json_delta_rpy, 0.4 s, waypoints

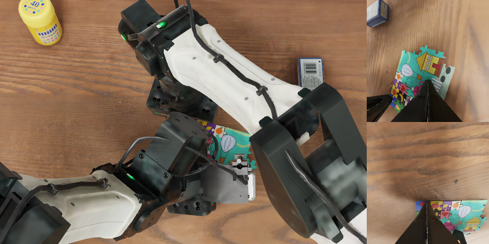R 374 53 18, 4 -7 -100, -24 -97 6, 0. L 283 12 15, 41 -46 -79, -90 -5 -43, 0. Camera 5 1 850, 39 7 -92, 6 -100 -5

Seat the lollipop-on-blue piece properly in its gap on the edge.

{"right": {"position": {"x": 3.0, "y": 1.6, "z": 9.0}, "rotation": {"roll": 0.6, "pitch": -1.2, "yaw": 0.0}}, "left": {"position": {"x": -14.3, "y": 14.3, "z": -21.9}, "rotation": {"roll": 3.3, "pitch": 3.3, "yaw": 0.6}}}
